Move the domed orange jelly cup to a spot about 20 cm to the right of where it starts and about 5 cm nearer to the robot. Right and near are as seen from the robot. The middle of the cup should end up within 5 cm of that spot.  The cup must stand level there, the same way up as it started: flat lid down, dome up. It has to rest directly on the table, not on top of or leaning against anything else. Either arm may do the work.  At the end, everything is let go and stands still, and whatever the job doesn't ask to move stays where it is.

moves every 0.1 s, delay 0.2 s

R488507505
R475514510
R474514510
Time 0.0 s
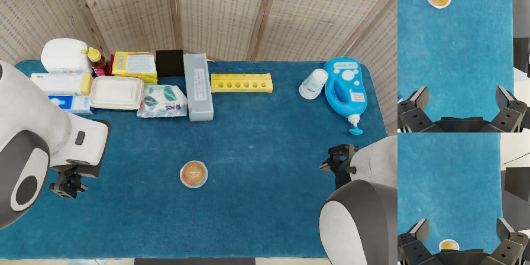C569 R567635271498600501489501401085e556554153 L444639285499600498488498401085e431553168

R466521513
R463525514
R459528517
R468523512
R467524513
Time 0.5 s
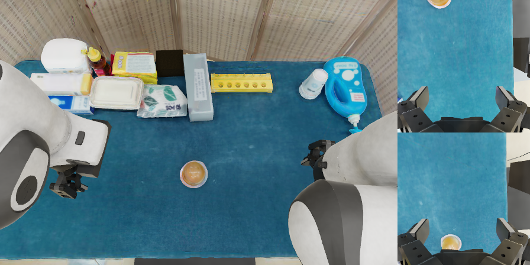C569 R557639275498600502490502401085e556552156 L444639285499600498488498401085e431553168

R466525514
R461527516499502500500
R468522512
R466523513
R464524515
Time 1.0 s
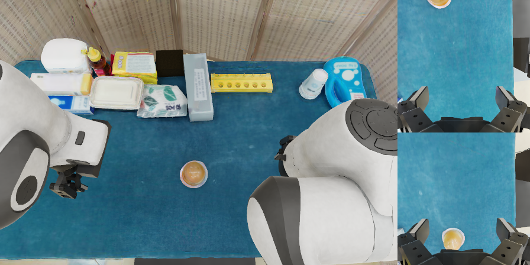C569 R546647280499600502490502401085e556549164 L444639285499600498488498401085e431553168

R460525518
R468521514
R466523514497501501500
R464525515497501501500
R460528517
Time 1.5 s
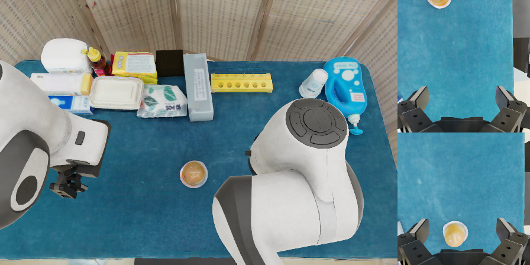C569 R535654284500600502490502401085e555547173 L444639285499600498488498401085e431553168

R467523514
R466525514
R466527515
R462530517
R470525513
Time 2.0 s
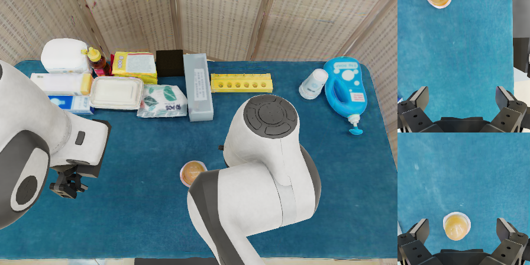C569 R524662288500600501490501401085e553545185 L444639285499600498488498401085e431553168

R470528514
R471530515
R467534517
R473528513
R474531512
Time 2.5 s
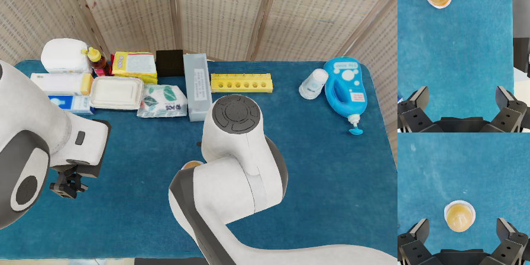C569 R512671293499600501489501401085e551546199 L444639285499600498488498401085e431553168

R477532512
R478531512
R479530510
R482525508
R486522507
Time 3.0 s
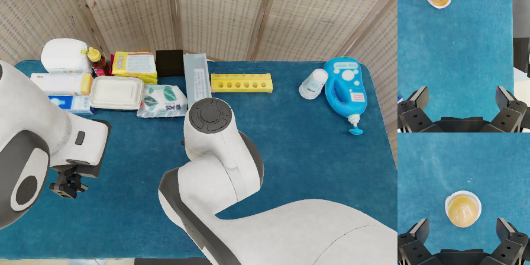C569 R505680296499600501489500401085e550548210 L444639285499600498488498401085e431553168

R490519505
R492517504
R494516504
R494515503
R495515504
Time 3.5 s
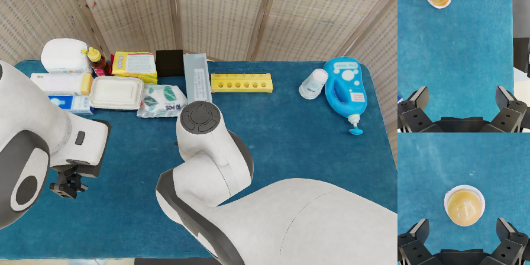C569 R501686297499600500489500401085e549551218 L444639285499600498488498401085e431553168

R495515504
R496513504
R496510503
R497508503
R498506503
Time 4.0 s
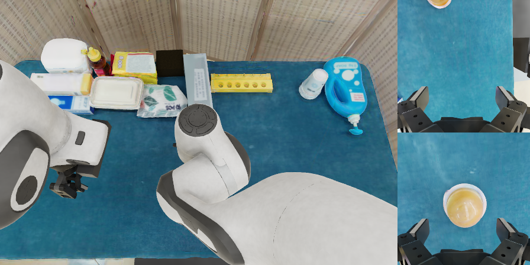C569 R500690297499600500489499401085e548552221 L444639285499600498488498401085e431553168

R498505503
R499505503
R499505503
R499505503
R499505502
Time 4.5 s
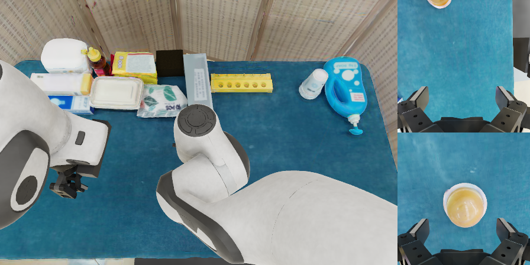C569 R500690298499600500489500401085e548553222 L444639285499600498488498401085e431553168

R499504502
R499504502
R499504502
R499504502
R499504502
R499504502
R499503501
hold
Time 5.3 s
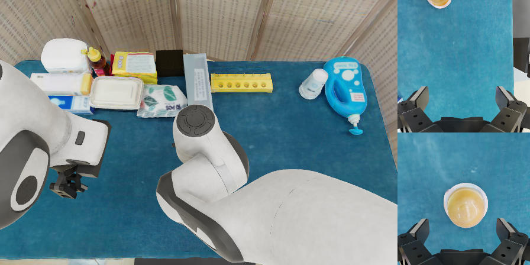C569 R500691298499600500489500401085e548553222 L444639285499600498488498401085e431553168

hold
hold
hold
R499507499
R497516497
R497527497
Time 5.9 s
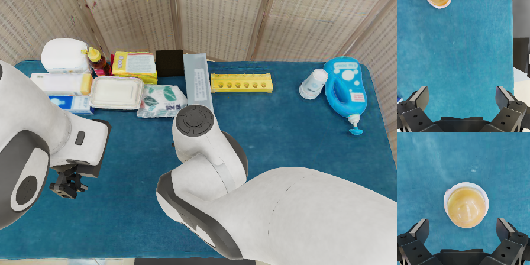C569 R500691298499600500489500401085e548554224 L444639285499600498488498401085e431553168

R498533497
R499534497
R500525498
R500519499
R500514501
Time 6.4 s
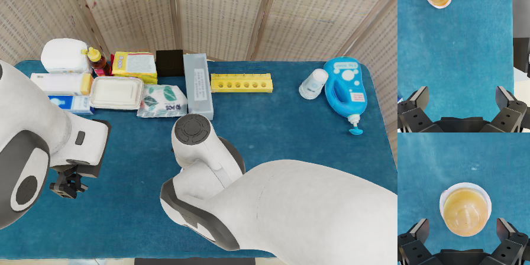C569 R499702297499600500489500401085e546557230 L444639285499600498488498401085e431553168

R499511502
R499510501
R499510501
R499510500
R500510500
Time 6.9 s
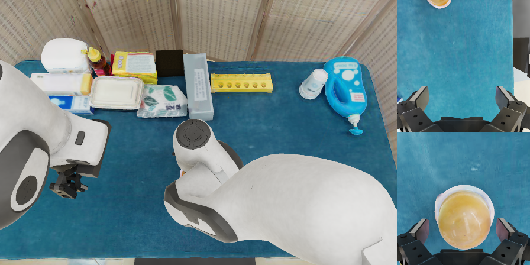C569 R499707297499600500489500401085e545560234 L444639285499600498488498401085e431553168

R500509499
R500506500
R499503500
hold
hold
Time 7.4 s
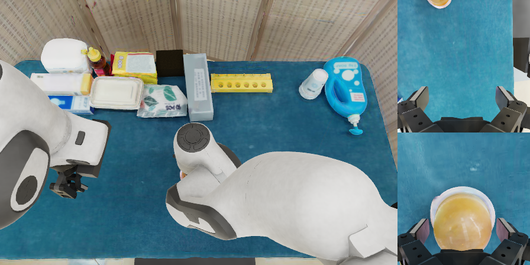C569 R499710296499600500489500401085e544561236 L444639285499600498488498401085e431553168

hold
hold
R500499501500500499460
R501499501500500499460
R501499500500500499460
R501500499499500499460
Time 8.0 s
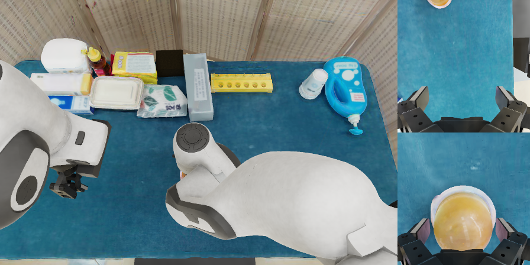C569 R499710297499600500489500401076e544561236 L444639285499600498488498401085e431553168

R501501498499500499460
R501501498499500500460
R501501498499500500460
R501501498
R501501498
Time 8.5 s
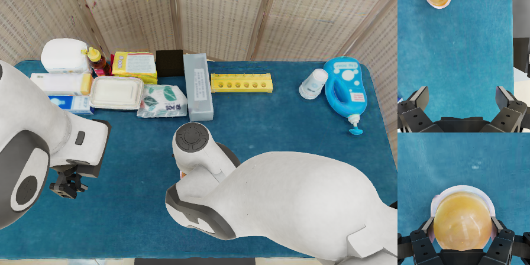C569 R499709297500600501489500401064e544561235 L444639285499600498488498401085e431553168

R501501498
R501501498
R501501498
R501501498
R501501498
R501501498
R501501498
R501501498
R501501498
R501501498
R503486498
R505471498
R525460493
R543449491
R554453489503499500490
R559462485504499499490
R556472482504499499490
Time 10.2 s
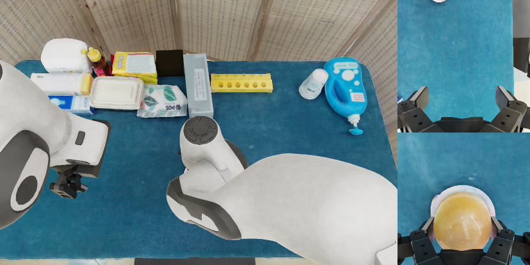C569 R505704296499600496488496401064e547558231 L444639285499600498488498401085e431553168

R539481484503499499490
R535486486504499500490
R536490489504499500490
R542491490505499500490
R537491494505499500490
